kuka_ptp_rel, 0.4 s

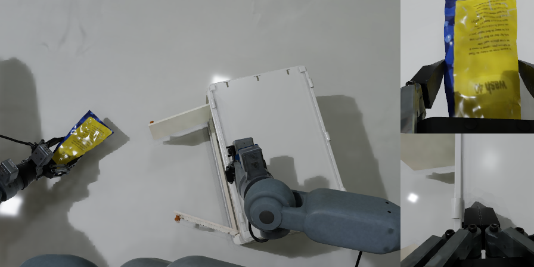R joints -1 54 -71 124 108 -18 68, 357 10 283, 43 24 -87, 49 -87 0, 0. L joints 81 -39 -13 -51 -41 -30 41, 316 468 68, 69 -45 -57, -53 -85 2, 75. Camera 109 40 1463, 23 6 -97, 24 -97 0

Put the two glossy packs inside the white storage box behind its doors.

L: PTP_REL {A1 1.90, A2 -2.37, A3 0.47, A4 -6.76, A5 10.27, A6 -5.03, A7 3.21}
L: GRIP(34.4)
